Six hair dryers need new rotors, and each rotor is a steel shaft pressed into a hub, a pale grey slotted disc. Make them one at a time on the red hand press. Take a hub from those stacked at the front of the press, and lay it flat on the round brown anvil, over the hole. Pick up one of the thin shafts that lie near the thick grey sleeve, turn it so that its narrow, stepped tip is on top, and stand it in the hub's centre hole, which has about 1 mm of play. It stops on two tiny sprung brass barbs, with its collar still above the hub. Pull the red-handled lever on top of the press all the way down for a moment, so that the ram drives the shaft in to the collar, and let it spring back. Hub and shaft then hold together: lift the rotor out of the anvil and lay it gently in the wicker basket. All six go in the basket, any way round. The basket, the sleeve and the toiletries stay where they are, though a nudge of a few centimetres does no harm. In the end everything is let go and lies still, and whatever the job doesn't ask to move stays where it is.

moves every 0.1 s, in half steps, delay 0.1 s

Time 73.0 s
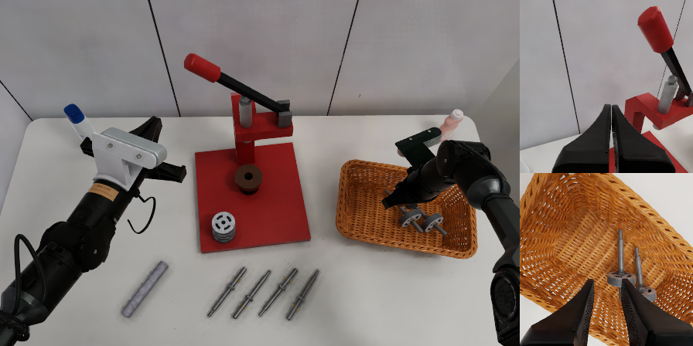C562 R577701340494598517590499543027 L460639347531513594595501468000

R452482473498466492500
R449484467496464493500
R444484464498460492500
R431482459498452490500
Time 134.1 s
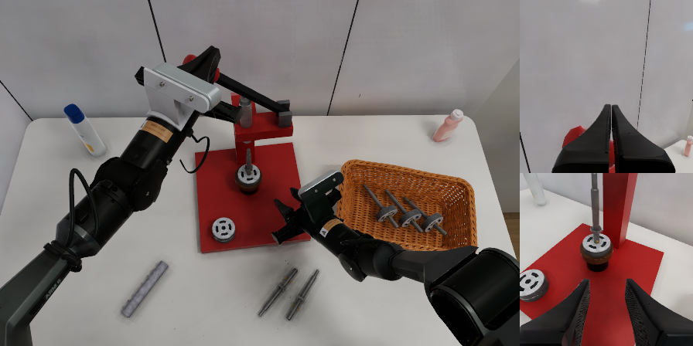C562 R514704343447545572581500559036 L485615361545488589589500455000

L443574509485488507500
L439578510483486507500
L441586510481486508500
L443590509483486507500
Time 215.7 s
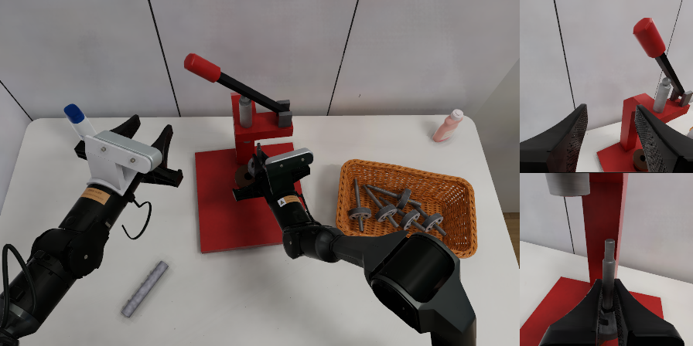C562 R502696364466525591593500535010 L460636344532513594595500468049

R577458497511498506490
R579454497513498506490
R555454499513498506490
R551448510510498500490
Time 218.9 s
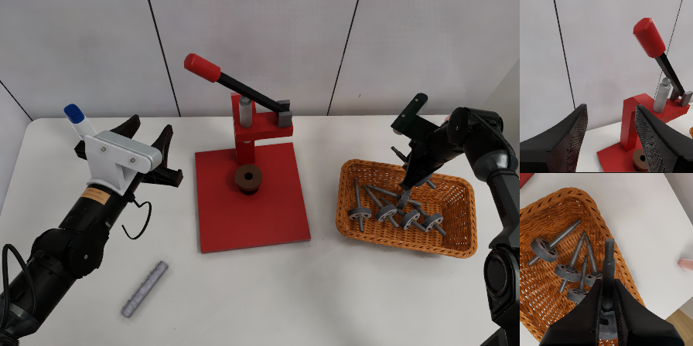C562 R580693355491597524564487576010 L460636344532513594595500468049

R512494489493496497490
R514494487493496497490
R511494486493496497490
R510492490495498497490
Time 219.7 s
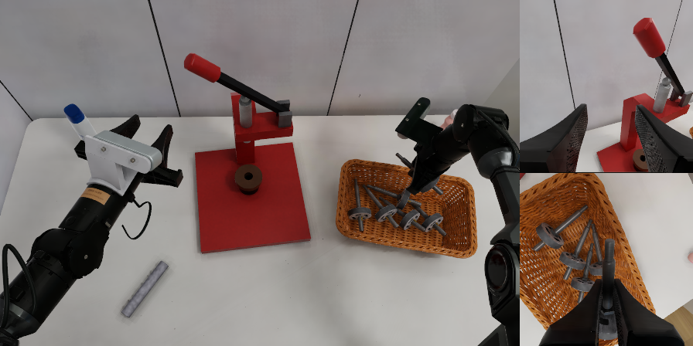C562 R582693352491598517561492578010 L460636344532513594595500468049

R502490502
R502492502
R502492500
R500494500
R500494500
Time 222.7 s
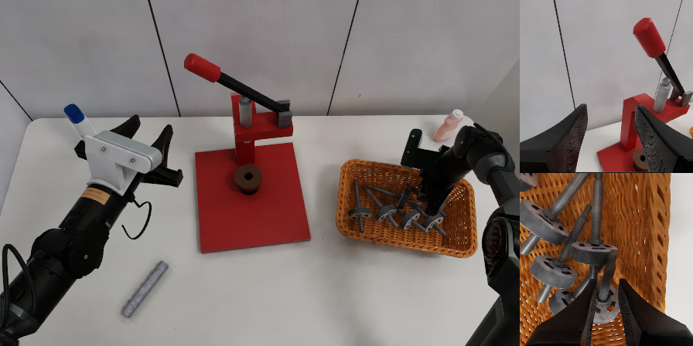C562 R594716350493600506538497592022 L460636344532513594595500468049

R495516493
R496514493
R496494493
R499470496500500500500
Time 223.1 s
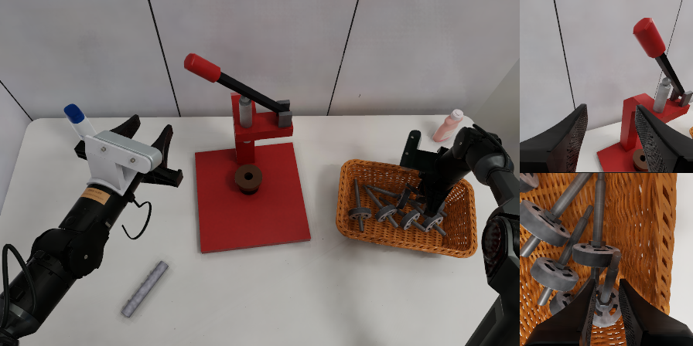C562 R593717349492600505538498593022 L460636344532513594595500468049

R499434496504500499507
R500400498508500498507
R500380502514500497531
R500376502517500495528
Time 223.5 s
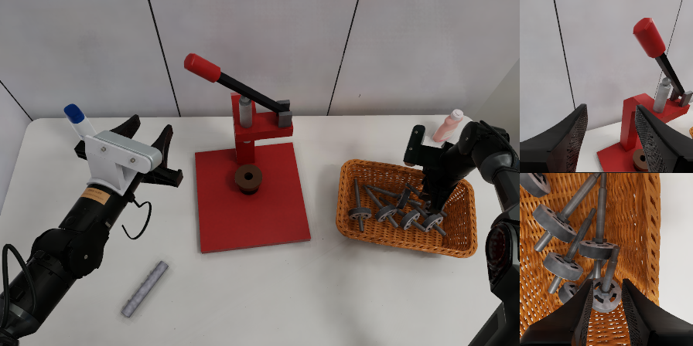C562 R593709349492599508537496593035 L460636344532513594595500468049

R500396500517500495539
R502414498515502495525
R502446498509502496513
R500468500
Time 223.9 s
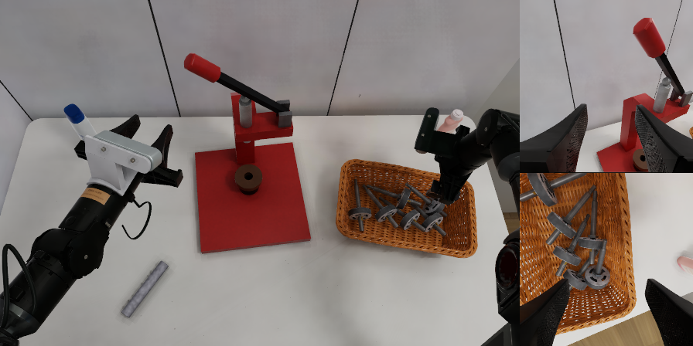C562 R593694350493598517537487592078 L460636344532513594595500468049

R500482500
R500484500
R502484500
R502486500
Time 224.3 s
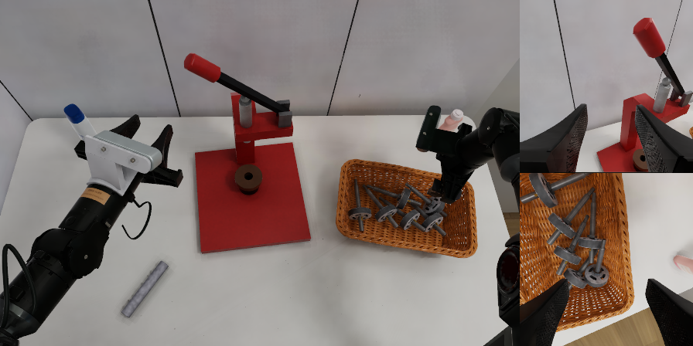C562 R593693349493598518538486592079 L460636344532513594595500468049

R502488500
R502492500
R500496500
hold
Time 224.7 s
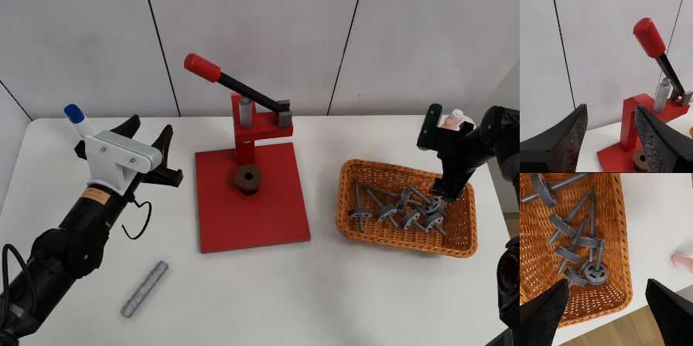C562 R593691349494598518538485591079 L460636344532513594595500468049

hold
hold
hold
hold
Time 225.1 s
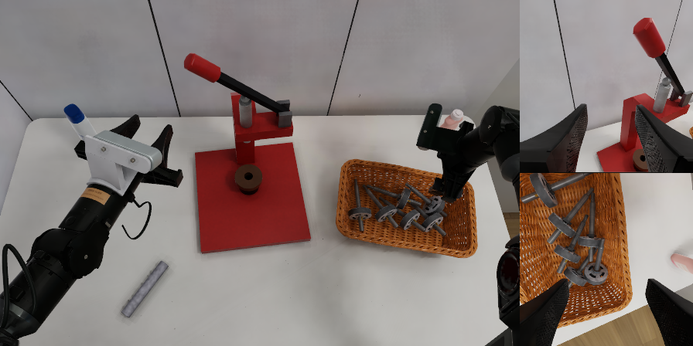C562 R593691349494598518538485591079 L460636344532513594595500468049

hold
hold
hold
hold
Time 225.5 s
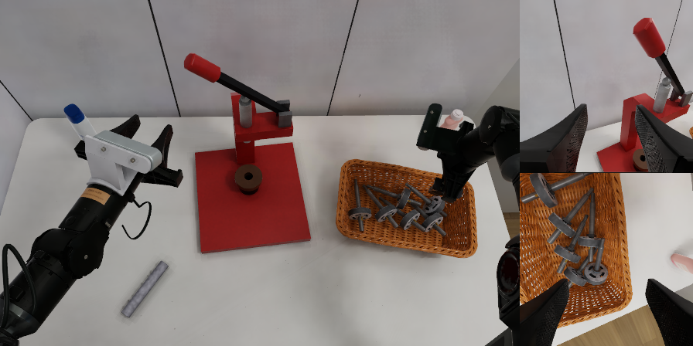C562 R593691349494598518538485591079 L460636344532513594595500468049

hold
hold
hold
hold
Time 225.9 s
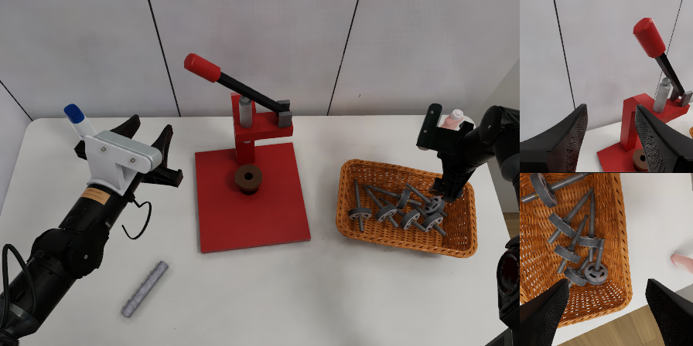C562 R593691349494598518538485591079 L460636344532513594595500468049

done
